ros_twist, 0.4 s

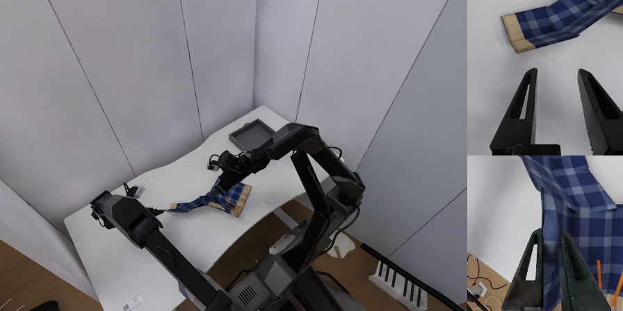R 327 107 140, 34 63 -70, 48 -75 -45, 12. L 400 309 135, 8 -75 -65, -79 -45 43, 34. Camera -181 390 1019, 52 -41 -75, -63 -78 -2

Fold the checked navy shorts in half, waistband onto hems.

right_twist: {linear: {x: 0.074, y: -0.123, z: -0.005}, angular: {x: 0.49, y: 0.31, z: -0.03}}
right_gripper: {position: 0.000}
left_twist: {linear: {x: 0.000, y: 0.000, z: 0.000}, angular: {x: 0.00, y: 0.00, z: 0.00}}
left_gripper: {position: 0.034}
